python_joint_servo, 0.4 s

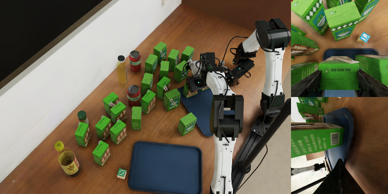R joints -45 125 57 -58 -56 -43, 251 -304 20, 34 81 -48, -17 -44 -88, 0. L joints -56 136 111 -37 -14 -22, 356 -197 81, 45 -24 -86, -49 -87 -1, 53. Camera 78 580 1101, 33 -47 -82, -82 -58 0
right.servo_j([-0.793, 2.185, 0.989, -1.005, -0.974, -0.752])
right.gripper.move(0.000)
left.servo_j([-0.979, 2.365, 1.934, -0.653, -0.242, -0.385])
left.gripper.move(0.053)

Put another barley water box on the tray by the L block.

right.servo_j([-0.798, 2.186, 0.978, -0.985, -0.900, -0.743])
left.servo_j([-0.971, 2.384, 1.961, -0.656, -0.231, -0.382])
left.gripper.move(0.031)
